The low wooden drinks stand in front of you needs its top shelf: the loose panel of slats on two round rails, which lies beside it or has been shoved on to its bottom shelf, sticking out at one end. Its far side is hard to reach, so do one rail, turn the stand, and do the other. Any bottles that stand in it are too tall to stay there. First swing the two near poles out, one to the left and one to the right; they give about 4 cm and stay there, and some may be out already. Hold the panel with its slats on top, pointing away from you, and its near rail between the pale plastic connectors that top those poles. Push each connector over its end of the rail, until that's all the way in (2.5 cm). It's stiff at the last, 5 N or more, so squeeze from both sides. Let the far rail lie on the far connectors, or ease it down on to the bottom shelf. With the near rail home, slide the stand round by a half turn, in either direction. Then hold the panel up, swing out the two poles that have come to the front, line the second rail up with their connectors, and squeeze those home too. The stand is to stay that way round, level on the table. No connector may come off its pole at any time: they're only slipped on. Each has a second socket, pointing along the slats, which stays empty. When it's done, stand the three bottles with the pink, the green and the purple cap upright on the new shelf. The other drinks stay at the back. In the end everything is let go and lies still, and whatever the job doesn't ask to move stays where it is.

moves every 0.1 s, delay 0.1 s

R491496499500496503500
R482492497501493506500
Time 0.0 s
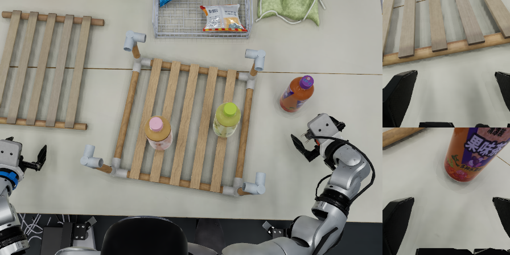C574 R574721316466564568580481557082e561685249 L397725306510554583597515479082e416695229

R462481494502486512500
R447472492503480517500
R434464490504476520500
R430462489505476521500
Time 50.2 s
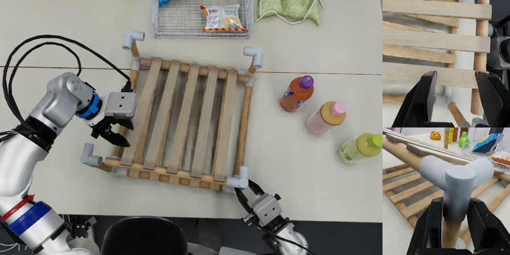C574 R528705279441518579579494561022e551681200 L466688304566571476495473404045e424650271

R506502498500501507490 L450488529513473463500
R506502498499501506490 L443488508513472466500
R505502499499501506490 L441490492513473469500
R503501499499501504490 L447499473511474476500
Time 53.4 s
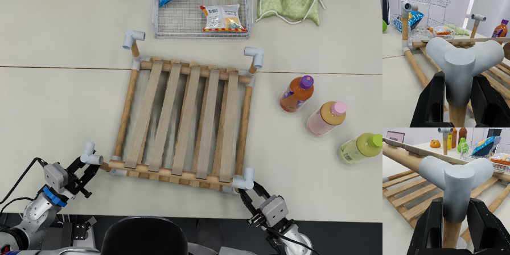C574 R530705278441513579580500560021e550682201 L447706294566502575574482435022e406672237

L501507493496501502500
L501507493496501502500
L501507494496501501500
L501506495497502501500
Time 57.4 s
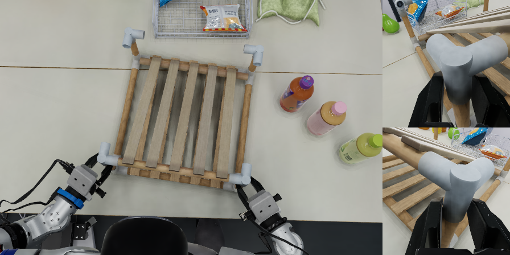C574 R529706281452527584584486553023e552679200 L455705294554524581580517442024e406662239

R487498494500491503490 L511503491498508497490
R491497493501491508490 L507502492497509493490
R494496493501491512490 L504500493497508489490
R498496494501493513490 L500498495497506487490
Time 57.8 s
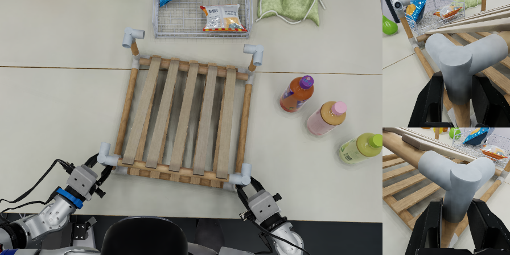C574 R529706280448525582582489556023e552680200 L455705294558523578577514438024e406663239

R499497495501496509490 L500498497498503490490
R498497496501498505490 L500498499499501495490
R498498498
R498498499
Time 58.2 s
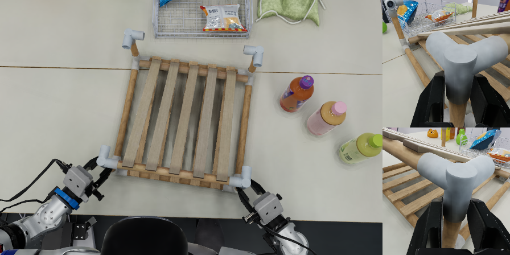C574 R529706279443521580581495559022e551681200 L455705292562521575576507435022e406664238

R497498499
R497498499
R498498499
R498498499
R498498499
R498498499
R498499499
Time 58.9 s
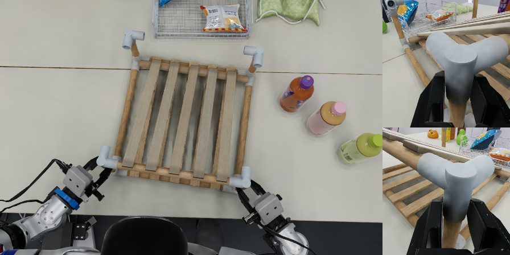C574 R529706279443520580581496559022e552681201 L455705292562521576576506436022e406664238

R498499500
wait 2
R502499503500500501504 L502500497500501499490
R505499506499501501500 L504500494499502498490
R512500514498503503500 L509499487498504497490
R518500522497506503500 L515499481498507496504
R525501530498508503500 L524499472498511497500
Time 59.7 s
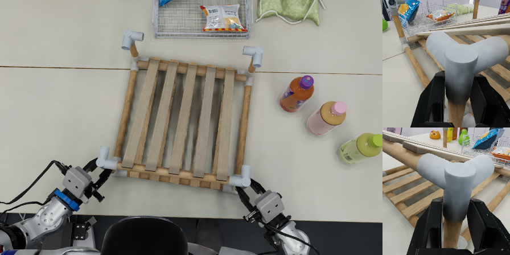C574 R529706280441520578580499560022e553681202 L455705291562520576577504436022e406664238

R528501534498510501500 L530499466499515498490
R528501538499510501500 L536498463499518499490
R526501539498509500500 L538498464500519500490
R524501542499509500500 L541498465500520499490
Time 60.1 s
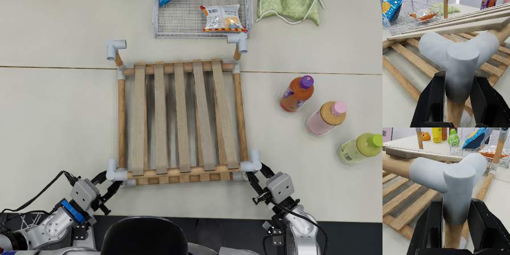C574 R536706291445520581583502555022e557685210 L462706282570521569570501428022e406664237

R520501541499508500500 L541498467500520499490
R516500543500508500500 L542498470500519499504
R513500543499508500500 L543498470500520499490
R508500543499507500500 L542498475500519499493
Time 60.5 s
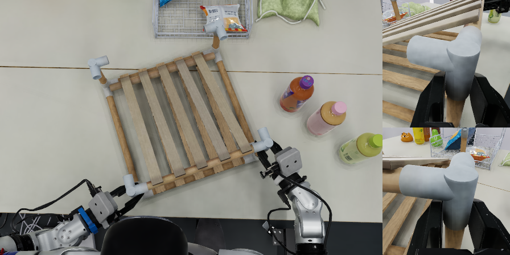C574 R542706305452521586588502548022e560689222 L475706273581521555556500417022e406668237

R505500542499506500500 L541497478501518499494
R502500539500505501500 L539497481500517499493
R500500536500505500500 L535497486500514499490
R499500528500504500500 L525496491500510499490
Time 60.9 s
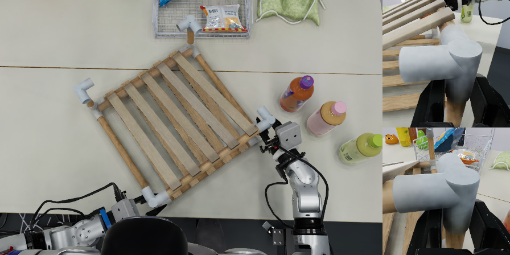C574 R543707319458521588590503543022e560691233 L488707267590521539540500408022e407677237

R499500521500503499500 L519496493500508499504
R499499512 L511496494500505499500
R501499507 L507495496500503499500
R501499504 L503495497500502498490e500499505
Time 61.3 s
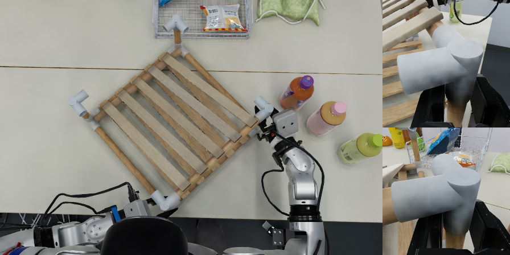C574 R543707325459521589591502541021e559693239 L493707266592522533534500406022e409682239

R501499504 L503495498
R501498504 L502495498500501498504
R501498504 L502495498
R501499503 L502495498
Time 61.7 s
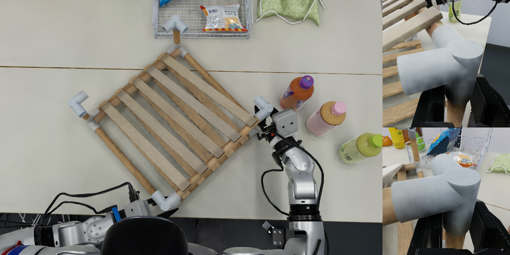C574 R543707325459521589591502541021e559693239 L493707266592522532533500406021e409682240

R502499503 L502495498
R502499502 L502496499
R503499502 L502496499
R503499501 L501496499
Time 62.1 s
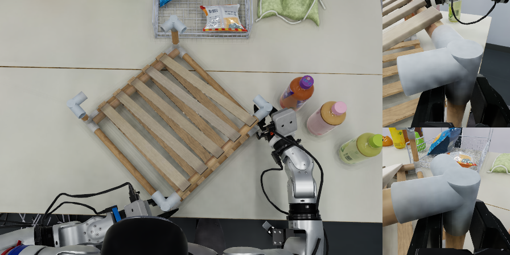C574 R542707326459521589591503541021e558693240 L493707265592523532533500406021e409682240

R502499501 L501496499
R502499500 L501496500
R502499500 L501497500
R501499501 L501497499
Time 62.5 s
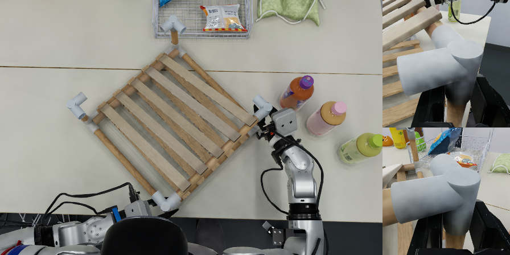C574 R542707326459521589591503542021e558693240 L493707265592523532533500406021e409682241

R502499500 L501497499
L501498499
hold
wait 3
R501499501500500500519 L500499501500500499520
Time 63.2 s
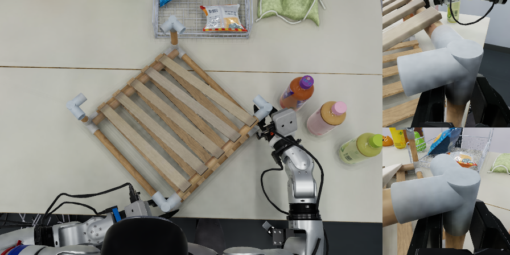C574 R542707325459521589591503542021e558693240 L494707265592522531532499405021e409682240

R500499500500500500519 L501499501501500500520
R500498496501499500513 L495501503501498501512
R500495492 L490501504502496502500
R505492480 L477498500502497502500
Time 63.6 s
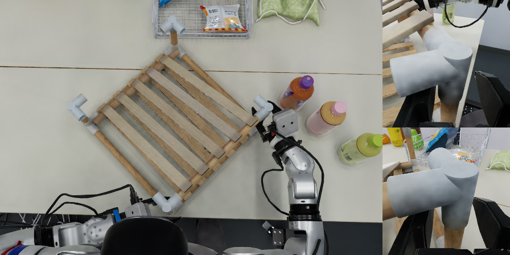C574 R544708324461523589592503540039e559692237 L493706263593522529531497405040e408679240

R509488470502498500500 L467495498503497501500
R497488461503493501500 L456497510503493501500
R483488458505488502500 L452501522503488501500
R462494456507482502500 L448509540502481502500
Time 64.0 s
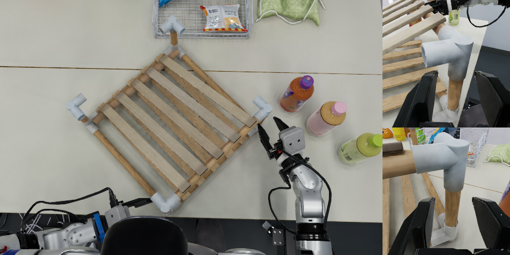C574 R545708313459525588591502542039e560690229 L483703263592520534535498406040e406669238

R449499455507478501500 L446514552501477501500
R440503452507476501500 L443517559501474502500
R437508448504475501500 L439518560502472503500
R438506444504475503500 L437517559503471503500
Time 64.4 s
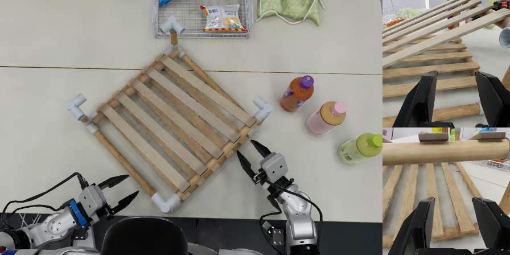C574 R530709298440519577579501562039e558689218 L467705279581516556557498418040e406667238

R439505441503475503500 L435515558504471502500
R442503438502476505500 L433514557504470502500
R443502436502475506500 L431512556504470502500
R448501440501476507500 L435511551503472502500
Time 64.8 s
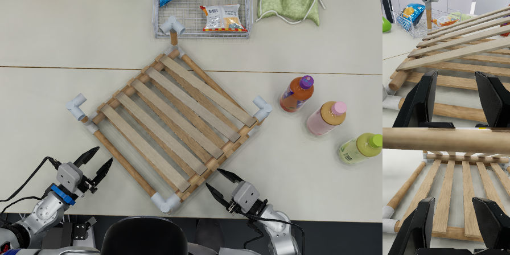C574 R511711279421515559560500580039e554689211 L449709298560511579580498440040e407673238

R452501443501478506500 L439510547502474502500
R465500458500483505500 L453508534500481503500
R475499471500488504500 L466506523499487504500
R485498484500493503500 L477503513499492505500
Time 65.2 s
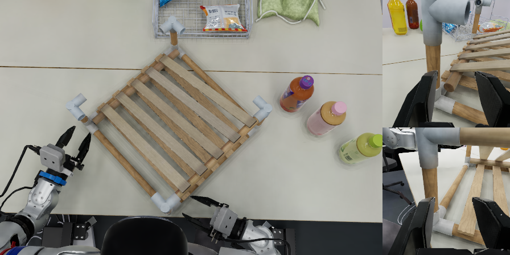C574 R497713264409511540540501592039e551689207 L433712311538508592592497462040e408679240

R490498489499496503500 L484502509500495504500
R493497492499498503500 L487501507500496504500
R494497493499498503500 L488500506500497504500
R494497493499498503500 L488499506500497504500
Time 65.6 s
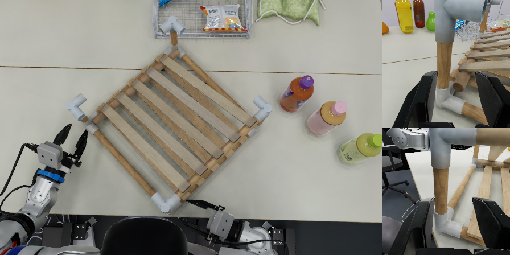C574 R496713263408511538538500592039e551689206 L432713312536508593593497464040e408679241

R494497493499498503500 L489499506500497504500
R495498495 L491500504499497504500
R497498497 L494500502499498502500
R499499499 L497500501
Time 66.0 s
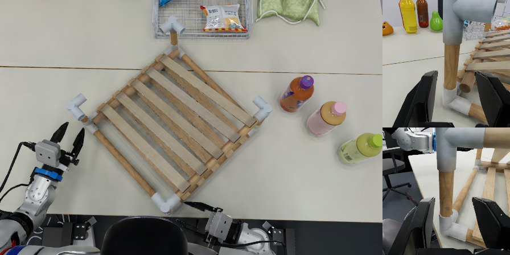C574 R495712262407509537537502593039e550689206 L430712314534509594594500466040e408679241

hold
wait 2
R495500501 L501501506
R490501502 L503501511
R482502505 L506503521
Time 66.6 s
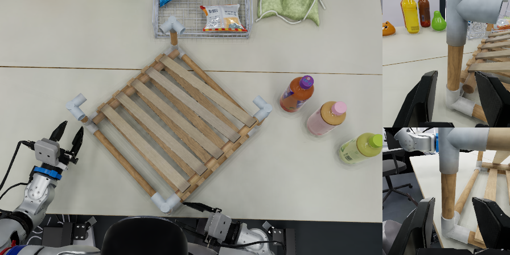C574 R494712261407509536536502593039e550690206 L430712315533509594594500466040e408679242

R478503507 L507505526
R480503507 L507505524
R484504505 L504505518
R493503503499501500469 L502503507499501500473
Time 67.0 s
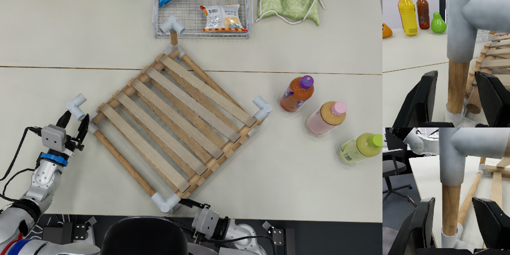C574 R487712264407509536536501593039e547694208 L433713324533509594594500467040e410683246

R499502501499501500469 L501502499499502500473
R511501502499503500482 L499501485500504499484
R520502504499505500491 L498501474499505498494
R531501509499508500491 L499501460500508499494
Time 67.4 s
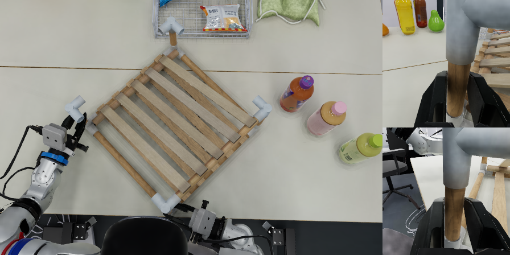C574 R487712263407508535535502594018e547693208 L433714320537510592593498463019e410682244

R537501514499510500491 L502502453500510500494
R543501520500512499490 L508501450503512503504
R545501524500513500490 L514500449504513505500
R546501528500514500490 L523499450506515508500
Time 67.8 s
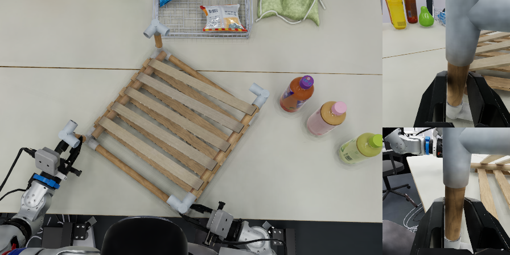C574 R497713264408509539539502592019e550690207 L432715306544510589590499456019e408679238

R546500531500515500490 L530498451506517509500
R545500534500514500490 L537499453507518509500
R543500536500514500490 L542498453507519508500
R541500538500513500490 L547498454507520507500
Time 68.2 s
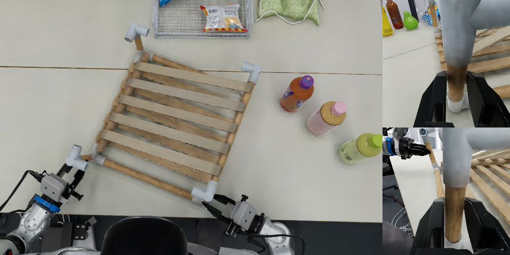C574 R512713272414509550550502587018e553689209 L438716291553511584583515446019e407677233

R539500538499513500490 L551498454506521506500
R536500539499512500490 L555498456506523505500
R533500539499510501490 L558498456506524504500
R529500540499509501490 L561498458505524502500
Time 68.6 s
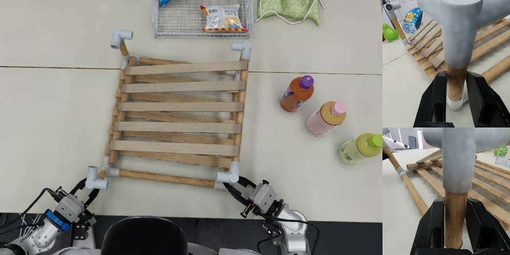C574 R525713285422509561562501579018e556691216 L450716280564511576571528436019e407676230

R526499540499508501490 L562499458504524502500
R521499540499506501490 L563500460502524501500
R517499540499505502490 L563502461501524501500
R513499541499504502490 L564503464499523500500
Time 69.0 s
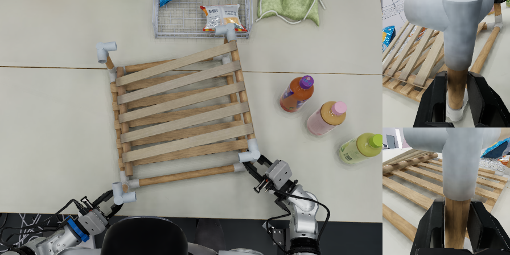C574 R535713300429510570571500571019e557693226 L467715272577508563557535426019e408680228

R509499540499504502490 L563504467498522500500
R504500540499503503490 L561505471496521500500
R501500540499502502490 L559505474495520500500
R498501539499502501490 L554506479494518500500
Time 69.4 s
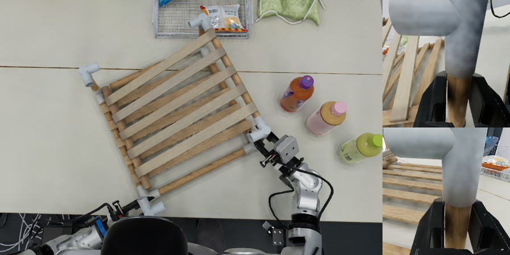C574 R539713313435509575575500566019e556695237 L484715267587507548543534417019e411687228

R498501537499503501490 L550506482494516500500
R498501529 L538505485494512500500
R498501523499502501490 L530504487494509500500
R498502512 L518504488496506500500e506508507
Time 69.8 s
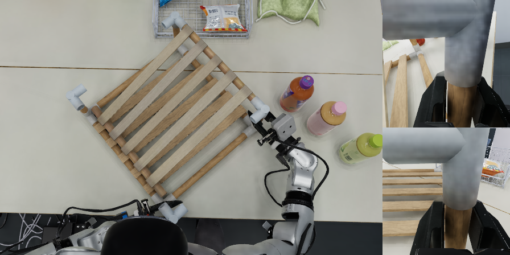C574 R539713325437508577577501563018e554696248 L498716264593508535531531410019e417696231

R499501506 L511503489496505500500e503504505
R498500502 L505503489497504500500
R498500502 L504503490497503500500
R498500502 L505503490497503501500
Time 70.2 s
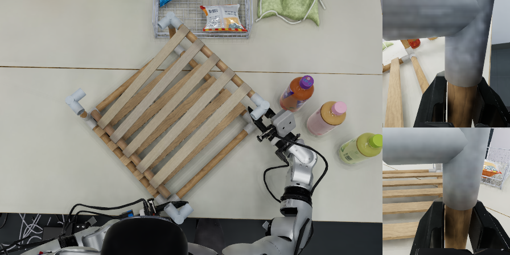C574 R539713327438508578578500562018e553696250 L500716264594508533529531409019e418698233

R498500502 L505503490497503501500
R498500502 L504503490497503500500
R498500501 L504503490497503500500
L504502491497503500500
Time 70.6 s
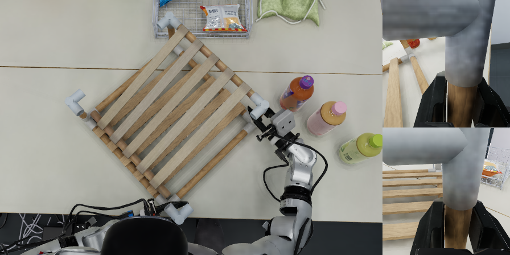C574 R539713327438509578578501562018e553696250 L501716264594508533529530409019e418698233

L504503491497502501500
L504503491497502501500
L504503491498503500500
L503502491498503500500
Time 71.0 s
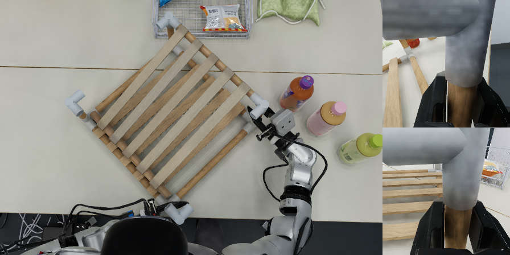C574 R538713327438509578578501562018e553696251 L501716264594508533529530409019e418698233

L503502491498503500500
L503503491498502501500
L503503491498502501500
L503502492498502501500
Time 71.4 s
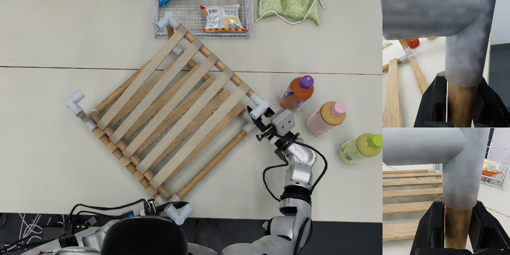C574 R538713327438509578578501563018e553696251 L501716264594508533529530409019e418698233

L503502492498503500500
L503502492498503500500
L503502493498503500500
L503503493
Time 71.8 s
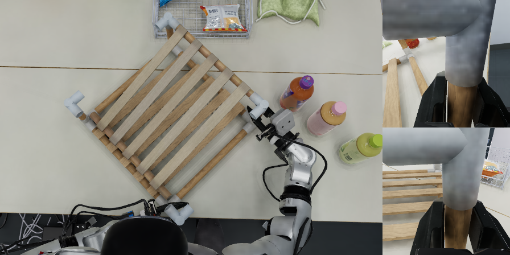C574 R538713327437508578578501563018e553696251 L501716263594508532529530409019e418698233

L503502493
L502502494
L501502494
L501502495
L501502495
L502502495
L502502495
L501502495
L501502495
L501502495
L502502495
R501500500500500500522 L501502496499501501522
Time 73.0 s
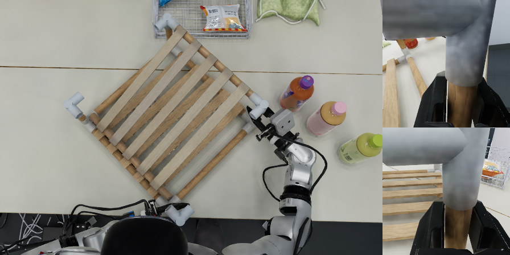C574 R538713327437508577578501563019e552696251 L501716263595508532528529409019e418698233

R500500500500500500522 L500502497499501501522
R505498498501501500516 L495496500501500498514
R511494496502503499500 L491491504503500497500
R519492485503502499500 L477490501502502497500
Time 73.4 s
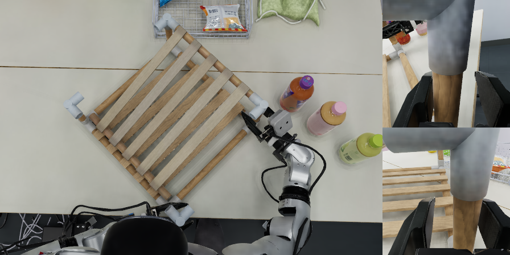C574 R537715325436511576576504564039e553696248 L500719260595512528523529407040e416695233

R526488477503502500500 L466489498502505496500
R520487467505498500500 L454487504500502495500
R509487461507494500500 L451484513499498494500
R488489456509489499500 L448484532497487493500
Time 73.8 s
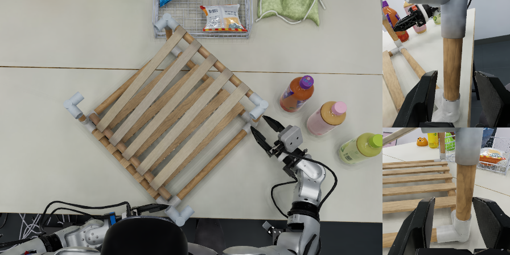C574 R542716313433511574574504567039e556696239 L485718260597513523518528406040e411687234

R473491454511486499500 L447484547495478492500
R461493451511484498500 L445486558494470492500
R457496450511484498500 L443487563494467493500
R455499447510484496500 L441488564496466493500
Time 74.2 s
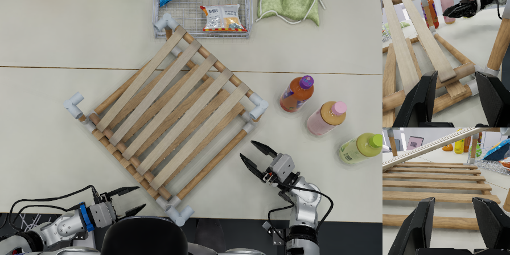C574 R532715298423506564564499577039e555696228 L470716273590512543540519410040e408680235

R454499448509484497500 L439489564497466494500
R454498447508485496500 L436489563498466493500
R454498446507486496500 L434489561499466493500
R455496446506486496500 L433488559499467492500
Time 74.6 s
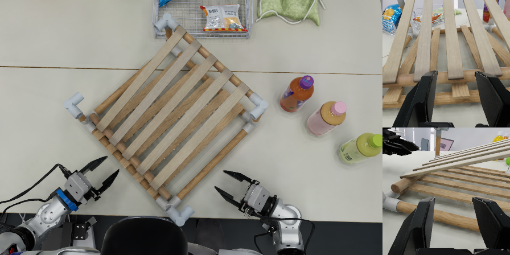C574 R514716276412506546546490588039e552695215 L449715295565512575575508434040e408679237

R456494446505485496500 L434488557499468493500
R463494454503486497500 L443489549500473494500
R470494462502489498500 L452489540500478495500
R482495479502494499500 L469489525502486497500
